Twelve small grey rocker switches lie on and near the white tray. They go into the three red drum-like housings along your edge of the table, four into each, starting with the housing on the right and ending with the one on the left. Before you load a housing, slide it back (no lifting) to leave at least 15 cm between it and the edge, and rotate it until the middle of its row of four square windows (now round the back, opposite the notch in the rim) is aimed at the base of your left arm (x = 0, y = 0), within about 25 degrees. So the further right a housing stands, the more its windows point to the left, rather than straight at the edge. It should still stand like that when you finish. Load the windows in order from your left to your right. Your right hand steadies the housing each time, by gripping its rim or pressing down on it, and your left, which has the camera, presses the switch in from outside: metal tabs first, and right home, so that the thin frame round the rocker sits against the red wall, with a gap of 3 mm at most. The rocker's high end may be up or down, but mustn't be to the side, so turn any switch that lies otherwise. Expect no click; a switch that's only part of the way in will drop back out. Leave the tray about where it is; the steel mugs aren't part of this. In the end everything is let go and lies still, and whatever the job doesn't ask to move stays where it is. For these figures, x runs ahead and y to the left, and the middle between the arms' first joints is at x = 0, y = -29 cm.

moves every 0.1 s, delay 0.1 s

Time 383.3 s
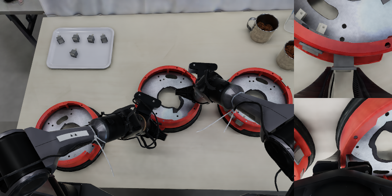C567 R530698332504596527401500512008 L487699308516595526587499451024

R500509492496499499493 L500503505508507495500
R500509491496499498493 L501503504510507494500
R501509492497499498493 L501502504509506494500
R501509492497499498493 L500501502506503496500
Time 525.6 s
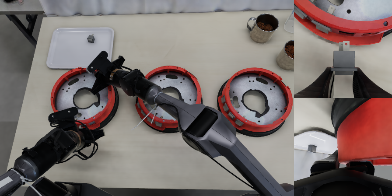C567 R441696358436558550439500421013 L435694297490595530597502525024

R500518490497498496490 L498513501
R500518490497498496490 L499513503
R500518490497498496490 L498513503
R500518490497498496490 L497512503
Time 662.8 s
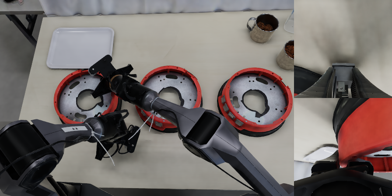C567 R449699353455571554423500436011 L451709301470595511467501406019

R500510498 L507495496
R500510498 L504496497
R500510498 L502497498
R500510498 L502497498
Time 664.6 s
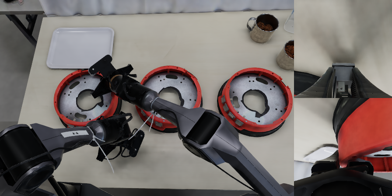C567 R449699353455571554423500436011 L455707299473595515452500412019

R500510498 L507501500500527500500
R500511498 L507501500500527500500
R500510498 L507501500500527500500
R500510498 L507501500500527500500
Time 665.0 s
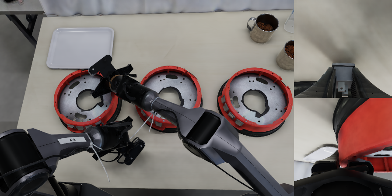C567 R449699353455571554423500436011 L457707299478595521430500429019

R500510498 L507501500499527500500
R500510498 L507501500499528500500
R500510498 L507501499500528500500
R500510498 L507502499500528501500
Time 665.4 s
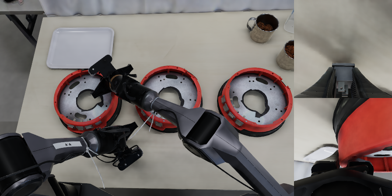C567 R449699353455571554423500436011 L459706299485596525413499450019

R500510498 L508502499500527501500
R500510498 L508501499500527500500
R500510498 L508501499499527500500
R500510498 L507501498499528500500
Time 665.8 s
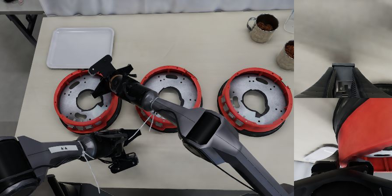C567 R449699353455571554423500436011 L462706299492596528403499476019

R500510498 L507501498500528500500
R500510498 L506501498500527500500
R500510498 L506501499500526500500
R500510498 L504504500500518501500
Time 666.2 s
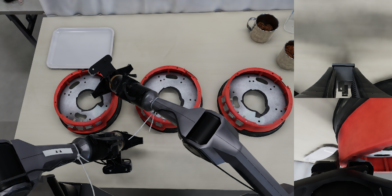C567 R449699353455571554423500436011 L464706298500596529400498505019

R500510498 L502508500500510500500
R500510498 L500509500499504500500
R500510498 L498510499
R500510498 L497510499
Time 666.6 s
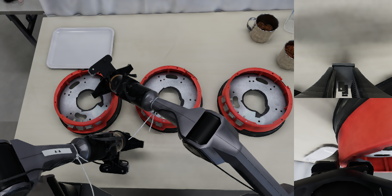C567 R449699353455571554423500436011 L466707298503596529401499513019

R500510498 L497508499
R500510498 L497507499
R500510498 L497506499499500501515
R500510498 L496506499499500501515
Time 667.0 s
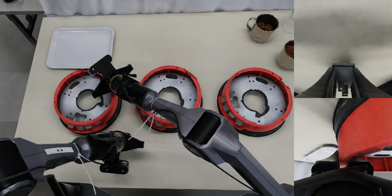C567 R449699353455571554423500436011 L466708299503596529401499514024

R500510498 L496505499499501501510
R500510498 L497504499
R500510498 L499503499
R500510498
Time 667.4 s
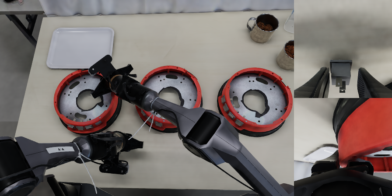C567 R449699353455571554423500436011 L465709298503596528401499514034

R500510498
R500510498
R500510498
R500510498
R500510498
R500510498
R500510498
R500510498
R500510498
R500510498
R500510498
R500510498
R500510498
R500510498
R500510498 L499493498500500500505
R500510498 L499486497500500500505
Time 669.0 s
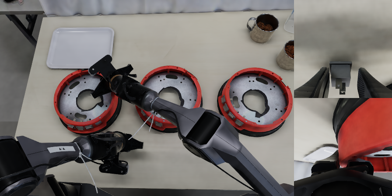C567 R449699353455571554423500436011 L465709298503596528401498515036

R500510498 L500479496
R500510498 L500475496
R500510498 L513467497501498494500
R500510498 L524460498501498488500
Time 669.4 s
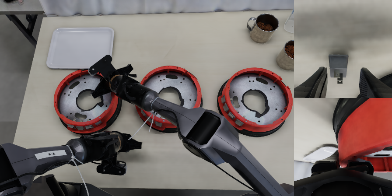C567 R449699353455571554423500436011 L465703297503596528401499514038

R500510498 L530469492498493483500
R500510498 L531481486495489482500
R500510498 L530492482492486482505
R500510498 L531494482491484481505
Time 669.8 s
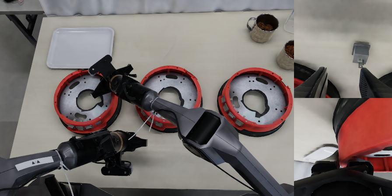C567 R449699353455571554423500436011 L473697294515596525401515504041

R500510498 L531495482491483481500
R500510498 L528496481490482482500
R500510498 L525497481489482483500
R500510498 L524497482489481484500
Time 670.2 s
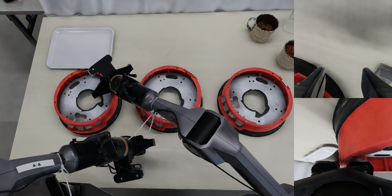C567 R449699353455571554423500436011 L481696289529594520407532484043

R500510498 L523497484489481485500
R500510498 L522497485488480485500
R500510498 L520498487488480486500
R500510498 L519498488488480486500
